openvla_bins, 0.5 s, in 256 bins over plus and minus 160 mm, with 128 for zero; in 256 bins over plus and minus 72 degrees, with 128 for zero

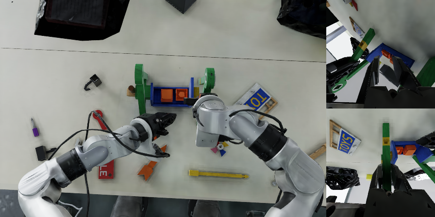R 101 -20 752, 1 -24 97, -100 -2 0, 16. L 14 22 801, 64 -34 69, -74 -4 67, 26. Camera 834, 0 -24 -97

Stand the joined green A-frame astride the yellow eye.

117 127 132 130 126 128 0 128 128 128 128 128 128 86
